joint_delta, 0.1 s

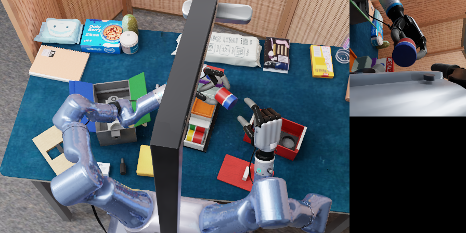R joints 13 -112 25 -75 -124 108 -6, 333 -162 330, 62 79 -4, 19 -10 98, 69, tips -23 61 137, -29 148 136, -29 83 76, -47 87 73, -63 88 64. L joints -62 -95 -19 -69 99 65 -58, 384 -83 324, -60 -80 0, 67 -51 54, 46, tips 33 76 136, 38 141 134, 36 85 76, 53 87 71, 71 91 66. Camera -339 -48 1463, 48 7 -87, 15 -99 0

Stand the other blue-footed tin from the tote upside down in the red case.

R500500500500500500500497t500500500i500501500m500500500r500500500 L496484492508489499501474t500500500i500500500
